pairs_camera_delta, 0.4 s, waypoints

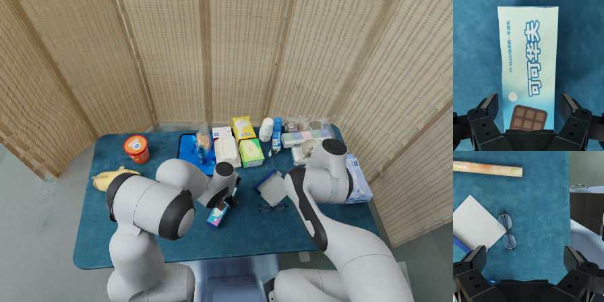R 293 169 1006, -3 56 83, -4 83 -56, 85. L -14 244 1242, -2 55 84, 89 39 -23, 68. Camera 1225, 3 -54 -84

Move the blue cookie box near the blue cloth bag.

L: position x=-1 y=+0 z=-1 rotation rx=+0.4 ry=-0.4 rz=+0.2 grip=-15
